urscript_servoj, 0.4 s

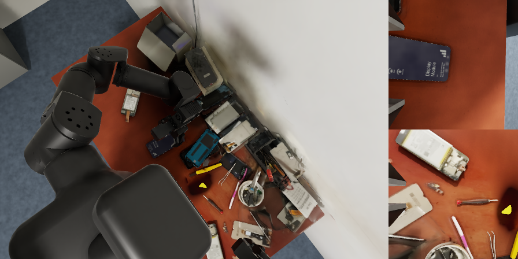R joints 58 -58 -16 -134 23 14 65, 168 -308 128, -4 28 -96, 99 16 0, 23. L joints -29 47 -69 -92 -22 -48 -88, 172 201 71, -53 3 -85, 0 100 3, 86. Camera 187 28 1048, 10 13 -99, 81 -59 0
servoj([1.0139, -1.0103, -0.2845, -2.3416, 0.4100, 0.2507, 1.1397]) # right
rq_move(199) # right
servoj([-0.5148, 0.8217, -1.2106, -1.6026, -0.3882, -0.8381, -1.5438]) # left
rq_move(48) # left

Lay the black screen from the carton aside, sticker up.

rq_move(197) # right
servoj([-0.5448, 0.9865, -1.1660, -1.7647, -0.3517, -0.5616, -1.4764]) # left
rq_move(46) # left
